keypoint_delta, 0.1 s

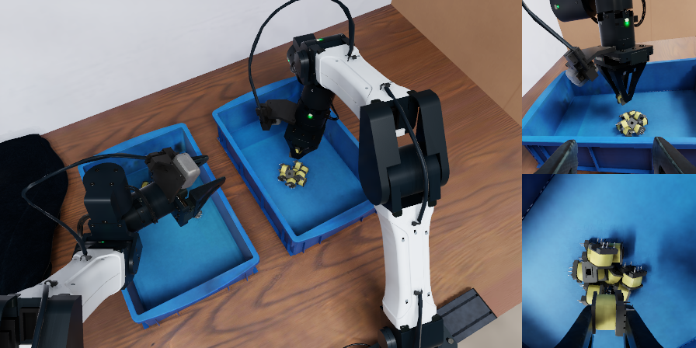R 71 744 524, -18 98 -9, 31 14 94, 15. L -91 643 409, 78 14 61, 60 16 -79, 46. Camera 834, 0 85 53, 100 0 0

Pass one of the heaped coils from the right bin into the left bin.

R501474501471490500477495483 L500500500503501497497500504
